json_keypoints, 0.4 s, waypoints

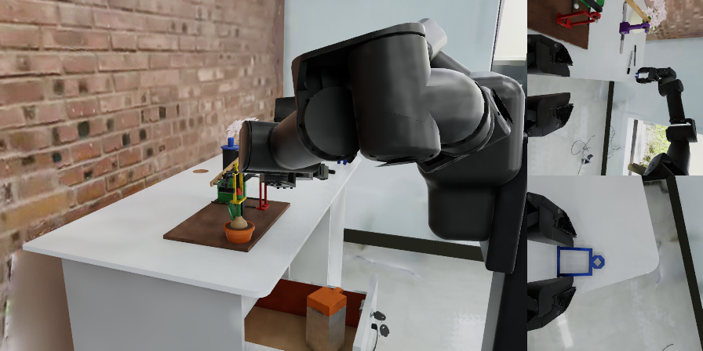R 349 -760 15, -10 -38 -92, -97 26 0, 43. L 289 38 164, -2 -93 -37, -99 -2 10, 23. Camera 55 958 423, 34 -90 -27, -94 -35 0
{"right": {"points": [360.4, -714.5, 125.6, 379.2, -767.6, 15.1, 318.5, -751.6, 14.9]}, "left": {"points": [291.6, 149.4, 208.6, 267.7, 37.5, 166.4, 310.8, 38.3, 162.2]}}

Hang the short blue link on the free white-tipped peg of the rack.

{"right": {"points": [359.9, -714.0, 156.0, 358.1, -761.5, 45.4, 338.7, -756.4, 45.3]}, "left": {"points": [291.7, 149.6, 208.7, 267.5, 37.7, 166.7, 311.1, 38.5, 162.3]}}
